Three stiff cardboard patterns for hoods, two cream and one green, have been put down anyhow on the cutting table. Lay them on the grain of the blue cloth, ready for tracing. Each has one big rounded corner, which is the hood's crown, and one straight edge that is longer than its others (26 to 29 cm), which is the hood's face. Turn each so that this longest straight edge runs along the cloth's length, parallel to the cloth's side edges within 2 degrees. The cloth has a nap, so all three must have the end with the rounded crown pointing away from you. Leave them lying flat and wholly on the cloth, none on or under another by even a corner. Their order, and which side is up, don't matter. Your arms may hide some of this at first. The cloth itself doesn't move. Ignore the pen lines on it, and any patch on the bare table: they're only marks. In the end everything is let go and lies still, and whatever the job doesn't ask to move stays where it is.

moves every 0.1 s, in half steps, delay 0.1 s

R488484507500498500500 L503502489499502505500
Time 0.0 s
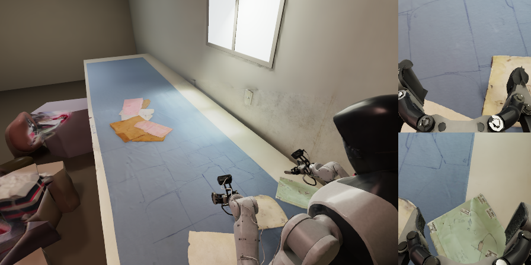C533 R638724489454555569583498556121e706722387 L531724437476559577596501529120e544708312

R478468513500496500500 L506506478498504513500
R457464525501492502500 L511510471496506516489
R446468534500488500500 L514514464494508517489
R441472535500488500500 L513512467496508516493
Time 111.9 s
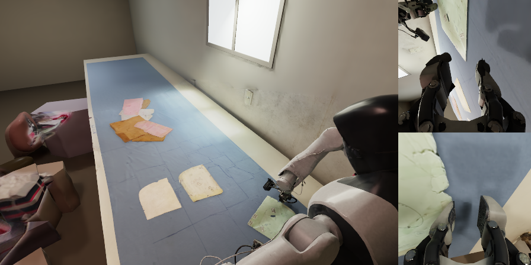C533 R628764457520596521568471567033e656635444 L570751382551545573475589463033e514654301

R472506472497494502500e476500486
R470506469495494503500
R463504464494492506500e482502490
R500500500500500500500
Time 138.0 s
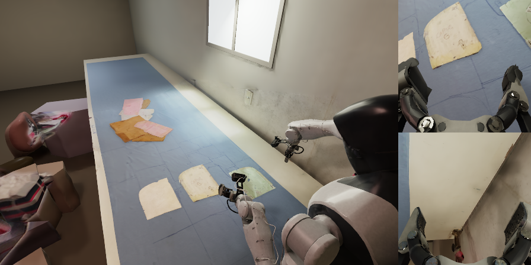C533 R651727518517597520563474573119e673626447 L537725446474543586595528515112e567717317

L462480483507488489505
L469482486507490491500
L475486489505492492500
L484488493502494496500
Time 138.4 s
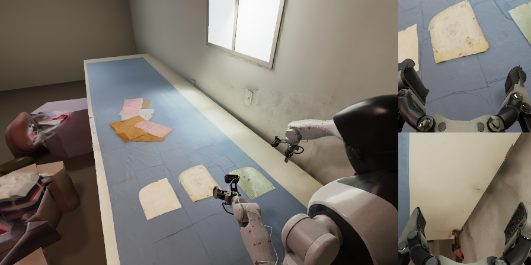C533 R651727518517597520563474573119e673626447 L531723444471542586595521521116e568717316

L488488495503496498500
L488488495505496497500
L485488495502496496500
L485488495502496496500
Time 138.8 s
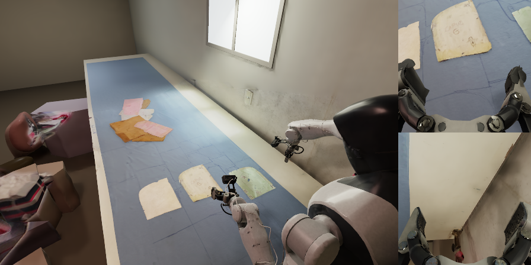C533 R651727518517597520563474573119e673626447 L529723442470542586595518524116e569717316

L485486495505496497500
L486486496505496497500
L492490498
L497490499
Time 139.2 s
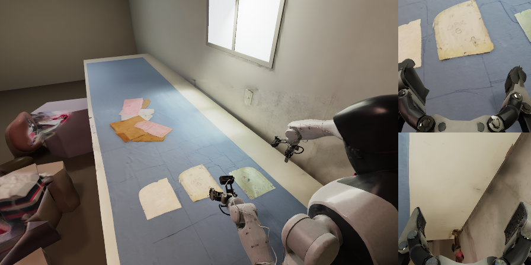C533 R651727518517597520563474573119e673626447 L526722442470542586595516526116e569717316

L498492501
L498492501
L498492501
L498492501
L500492500
L500494500
hold
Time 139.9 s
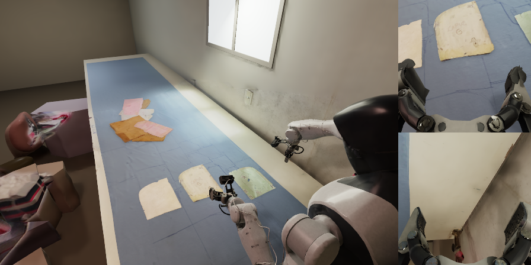C533 R651727518517597520563474573119e673626447 L526722442470541586595515526116e569717316

hold
hold
hold
hold
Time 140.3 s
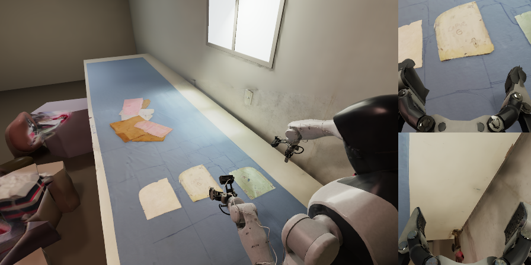C533 R651727518517597520563474573119e673626447 L526721442469541586595515527116e569717316

hold
hold
hold
hold
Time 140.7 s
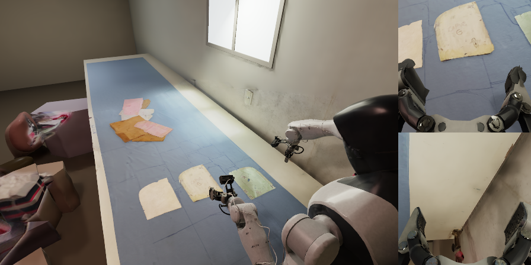C533 R651727518517597520563474573119e673626447 L526721442469541586595515527116e569717316

hold
hold
hold
hold
